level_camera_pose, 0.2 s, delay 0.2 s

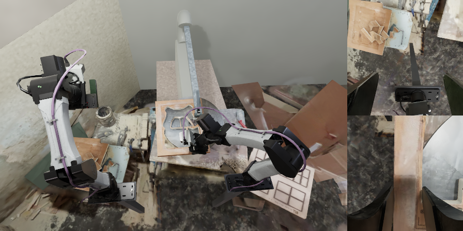R 84 964 346, -66 75 -8, -11 1 99, 36. L -344 677 419, -2 87 48, 100 -1 6, 87. Camera 993, -1 87 49, 100 1 0
R521741337434575492489501599036 L414669355498587548600499506087

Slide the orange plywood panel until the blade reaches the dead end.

R521741338435575491488502599022
